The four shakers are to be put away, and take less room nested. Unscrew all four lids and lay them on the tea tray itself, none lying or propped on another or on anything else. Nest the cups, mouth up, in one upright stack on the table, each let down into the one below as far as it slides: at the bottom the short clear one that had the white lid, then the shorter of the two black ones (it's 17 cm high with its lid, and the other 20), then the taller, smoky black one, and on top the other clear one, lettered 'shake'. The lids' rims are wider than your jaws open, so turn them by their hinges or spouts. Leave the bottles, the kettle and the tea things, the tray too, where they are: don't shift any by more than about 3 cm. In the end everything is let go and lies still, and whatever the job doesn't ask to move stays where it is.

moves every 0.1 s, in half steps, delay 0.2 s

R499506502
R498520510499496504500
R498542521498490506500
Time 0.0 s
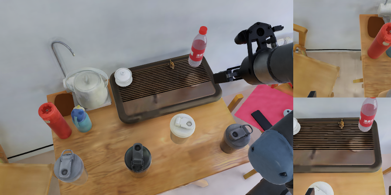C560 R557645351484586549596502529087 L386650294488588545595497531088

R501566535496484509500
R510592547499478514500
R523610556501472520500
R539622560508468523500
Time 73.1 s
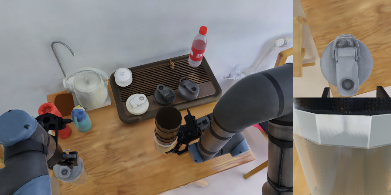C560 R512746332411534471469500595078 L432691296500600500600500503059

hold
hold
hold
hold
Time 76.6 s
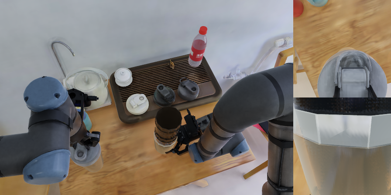C560 R512746332411534471469500595078 L450678309500600500600500496034

L594400535500518500490
L594398535500518500490
L596396535500518500490
L605386539502520501490
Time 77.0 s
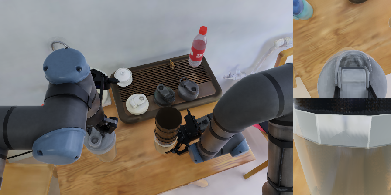C560 R512746332411534471469500595078 L463664314500600499599500487034

L614376543502522501490
L620370545502524501490
L592400534500518500490
L594398535500518500490
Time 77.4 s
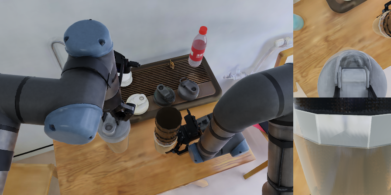C560 R512746332411534471469500595078 L475651319500600500598500479034

L596396535500518500490
L575418527500514500490
L555440519500510500490
L532466511500506500490
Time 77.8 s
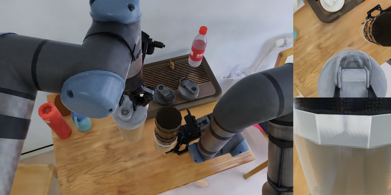C560 R512746332411534471469500595078 L487638324500600500596500471034

L515482506
L507490503
L502494501
L500496500
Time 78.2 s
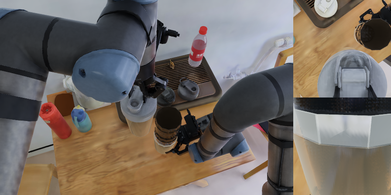C560 R512746332411534471469500595078 L492633326500600500595500468034

hold
hold
hold
hold
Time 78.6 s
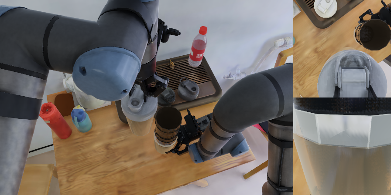C560 R512746332411534471469500595078 L493632326500600500595500468034

L512500507
L544496524
L589496541
L629498555
L650502557
L636506547
L600506531
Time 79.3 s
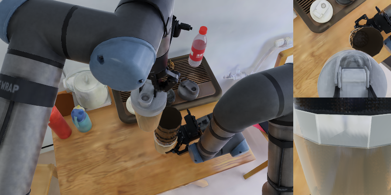C560 R512746332411534471469500595078 L501632330500600500595500468034

L564506519
L535504509
L517502505
L510502502
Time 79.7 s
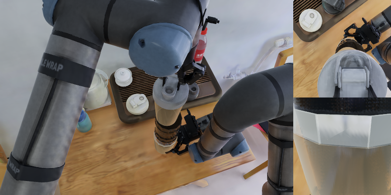C560 R512746332411534471469500595078 L514632334500600500595500468034

L504500500
hold
hold
hold
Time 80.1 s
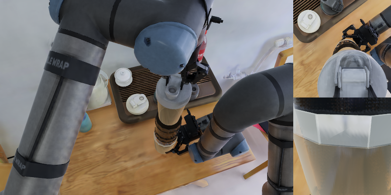C560 R512746332411534471469500595078 L516632335500600500595500468034

hold
L500510504500498500490
L500518506500494500490
L500528506
L500536504
L499540502
L498542499
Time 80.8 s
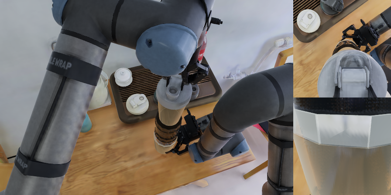C560 R512746332411534471469500595078 L516635335500600499595500470034

L498544499
L498544499
L498544499
L498546499
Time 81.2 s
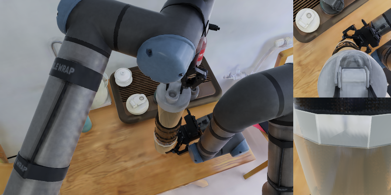C560 R512746332411534471469500595078 L516640336500600499596500470034

L498546499
L498546499
L498546499
L498546499
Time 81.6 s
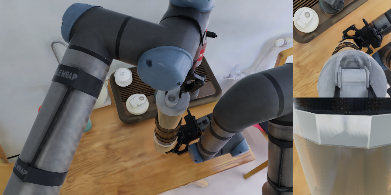C560 R512746332411534471469500595078 L516645336500600499596500471034

L498544499
L498544499
L498544499
L498546499
